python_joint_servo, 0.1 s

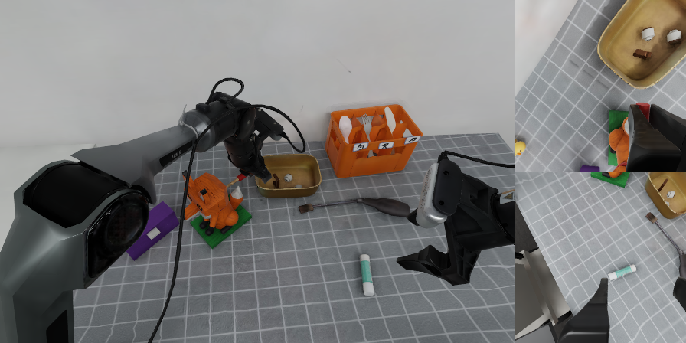R joints 13 63 -44 27 57 -64, 212 -174 220, 23 44 -87, 88 -47 0, 69. L joints -27 123 -98 6 51 16, 450 72 121, 30 -8 -95, -74 -64 -18, 12. Camera 11 42 616, 66 2 -75, -1 -100 -3
right.servo_j([0.224, 1.101, -0.772, 0.463, 0.992, -1.108])
right.gripper.move(0.069)
left.servo_j([-0.463, 2.143, -1.712, 0.103, 0.892, 0.280])
left.gripper.move(0.012)

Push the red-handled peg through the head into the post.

right.gripper.move(0.070)
left.servo_j([-0.461, 2.137, -1.702, 0.112, 0.911, 0.273])
left.gripper.move(0.000)
